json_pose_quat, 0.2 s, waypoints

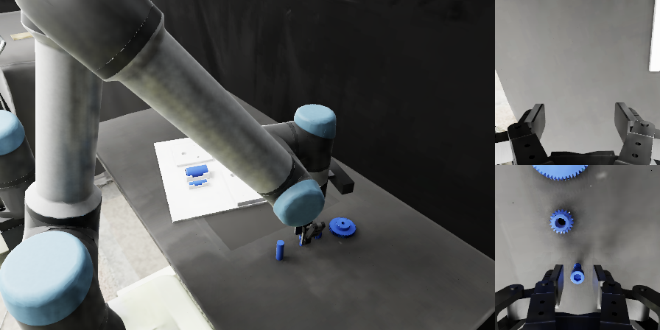R 485 -280 42, 0 0 -100, -31 -95 0, 27. L 430 447 169, 1 0 -100, -31 -95 0, 60. Camera 19 -702 660, 49 66 -57, 81 -59 0
{"right": {"position": [0.485, -0.280, 0.042], "rotation": [0.001, 0.988, -0.157, 0.000], "gripper": 0.027}, "left": {"position": [0.430, 0.447, 0.169], "rotation": [0.001, 0.987, -0.159, 0.005], "gripper": 0.060}}

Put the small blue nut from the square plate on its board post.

{"right": {"position": [0.485, -0.279, 0.038]}}
